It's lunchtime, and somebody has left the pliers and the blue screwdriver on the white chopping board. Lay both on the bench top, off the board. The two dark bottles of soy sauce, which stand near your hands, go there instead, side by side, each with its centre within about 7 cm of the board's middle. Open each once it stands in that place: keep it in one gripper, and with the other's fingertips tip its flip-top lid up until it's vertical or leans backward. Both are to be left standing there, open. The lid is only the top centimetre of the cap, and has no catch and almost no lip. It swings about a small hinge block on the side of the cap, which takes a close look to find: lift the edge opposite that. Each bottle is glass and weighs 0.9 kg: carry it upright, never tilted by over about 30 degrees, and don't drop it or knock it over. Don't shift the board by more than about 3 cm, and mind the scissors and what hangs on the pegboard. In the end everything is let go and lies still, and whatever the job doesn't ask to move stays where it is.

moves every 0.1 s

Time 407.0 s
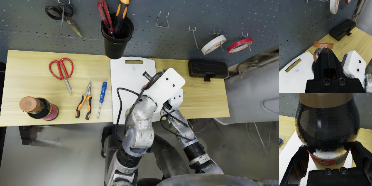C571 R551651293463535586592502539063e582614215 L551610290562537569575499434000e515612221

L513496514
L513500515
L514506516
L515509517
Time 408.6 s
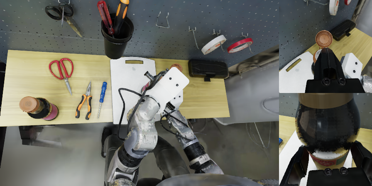C571 R551651293463535586592501539063e582614215 L551607289561538570575499434000e515612222

L499500502
hold
hold
hold
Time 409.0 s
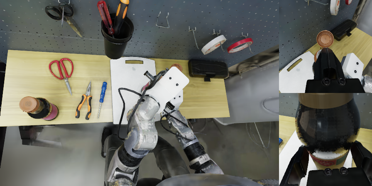C571 R551651293463535586592501539063e582614215 L551607289560538570576500435000e515612222

hold
R500500500500500500521 L493506492501499501514
R500500500500500500521 L485513484502498502508
R499499500500500500517 L475521471504496502513
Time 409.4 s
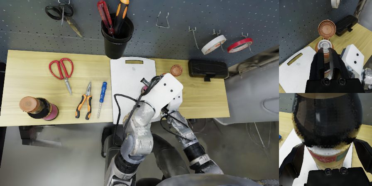C571 R551653292463538585592502539081e582614214 L547613284558541570577501436010e513612214

R498494503 L469523465506495503509
R501492495 L465524461508494503518
R505491486 L463522461510494503513
R509489475 L458522465509490502520
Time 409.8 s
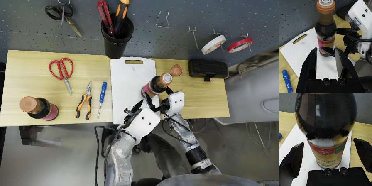C571 R553652288464537585592501538082e583614210 L534625268550542576582507443032e509607189

R510487470 L453523469508487501514
R509476475501498500500 L445523475507481500516
R506467482500497499500 L438525478506477499510
R504460490498496498471 L433523484504472498513
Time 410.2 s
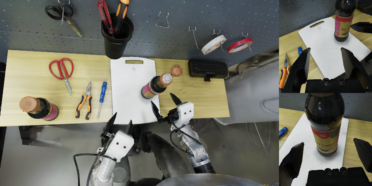C571 R557645279463539584592501540076e587612200 L517635259532536588592511462053e509600178

R502458493496496498471 L429523487503469497508
R503458495494496498460 L427522490501467496511
R503459493493496498464 L426522490500466496508
R503466493494496498460 L426522490500466495511
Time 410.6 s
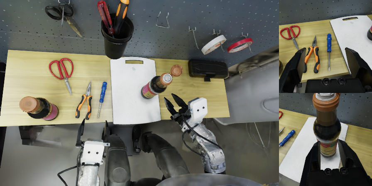C571 R558630278459544580589501545019e588611199 L494642257500533595600507498067e510602181

R503473493495497498473 L426523488499465495508
R502486495496498499490 L427522487499466496510
R502495496 L429522485498467496507
R501500498 L440518484498473497507
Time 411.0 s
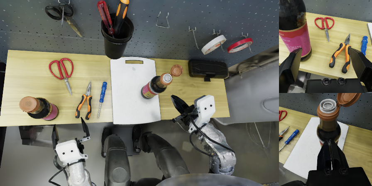C571 R558625276458548577588501548000e589612202 L473650256468533589594500534079e509607188

L451514484498478498500
L469508486498486500500
L482503488499492501500
L489500489499496501500
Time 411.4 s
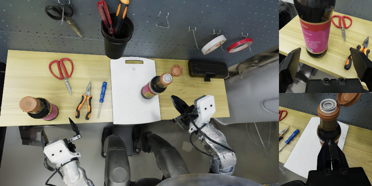C571 R558625276457548577588502548000e589612202 L465652254457534584589499546082e508608191

L491499491499497501500
L492499492499497501500
L492499492
L493500494
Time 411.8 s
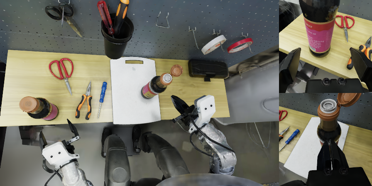C571 R558625276457548577588502548000e589612202 L464652252456534583588500547082e508608190

L496500496
L498500497
hold
hold
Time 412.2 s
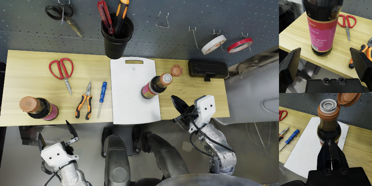C571 R558625276457548577588502548000e589612202 L463652251455535582588500548082e507608191

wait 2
L494500510500498500500
L488500520500496500500
L481501530499494499500
L479503534498492499500
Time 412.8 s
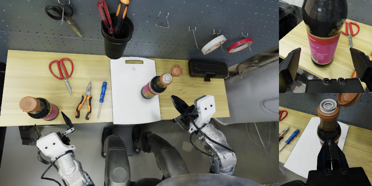C571 R558625276457548577588502548000e589612202 L458651260451533580585500552082e505610196

L480505529498492499500
L483505524498493499500
L490505512498496500460
L496504504498499500460
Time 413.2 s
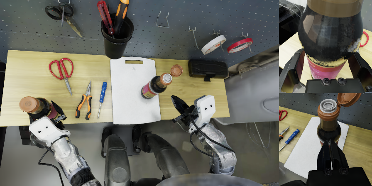C571 R558625276457548577588502548000e589612202 L453652267445534576581499559065e502611204

L500502501499500500460
L500502501499501500460
L500502501499501500460
L500501501499501500460
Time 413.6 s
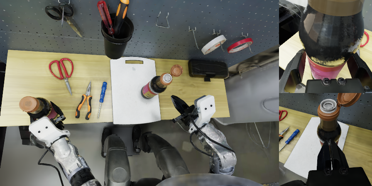C571 R558625276457548577588502548000e589612202 L453652267445534576581499559063e502611204

hold
hold
hold
hold
L501489500
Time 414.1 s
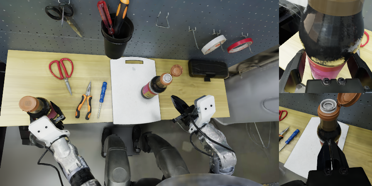C571 R558625276457548577588502548000e589612202 L452652267445535576581500558063e502611203

L501478500
L513466505501506500490
L523456513505512501490
L537458523509520502490
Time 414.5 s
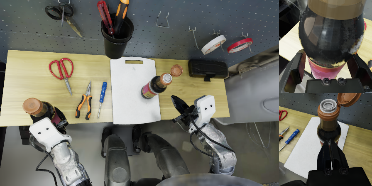C571 R558625276457548577588502548000e589612202 L458649263452545575585502553063e502609195

L544463529512524503490
L548473528511526503490
L548477524509527503490
L548476524510527503490
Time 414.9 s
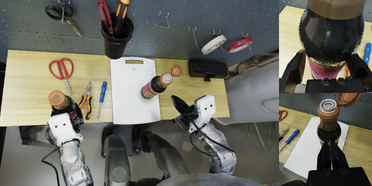C571 R558625276457548577588502548000e589612202 L473647269477545586596499526063e502608193

L549475525511527502490
L551477523511527501490
L551477523511527501490
L552477522511527500490
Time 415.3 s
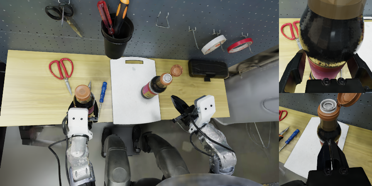C571 R558625276457548577588502548000e589612202 L490647275505544590600499496063e499607194

L553479521510527499490
L552479520510527499490
L552480520510527499490
L553480519510527498490
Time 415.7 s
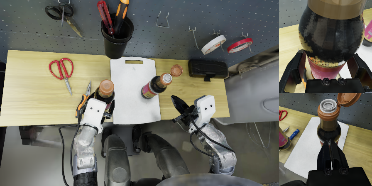C571 R558625276457548577588502548000e589612202 L506647280532543584594497465063e497608200

L554480518509526498490
L554480517509526497490
L555481517509527497490
R492495501500498500500 L547489515508524497490
